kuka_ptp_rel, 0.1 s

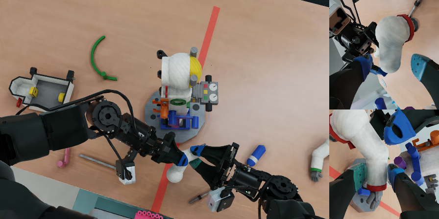R joints 19 38 -60 56 -29 -19 64, 224 -57 127, 18 98 -12, 49 2 87, 26. L joints -33 -37 69 84 74 6 -46, 205 -23 137, -12 -84 -53, 22 50 -84, 49. Camera 60 -38 912, 30 9 -95, 28 -96 0

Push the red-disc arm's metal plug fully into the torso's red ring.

R: GRIP(0.0)
L: PTP_REL {A1 0.01, A2 0.32, A3 0.08, A4 -0.16, A5 0.18, A6 -0.14, A7 0.22}
L: GRIP(44.9)
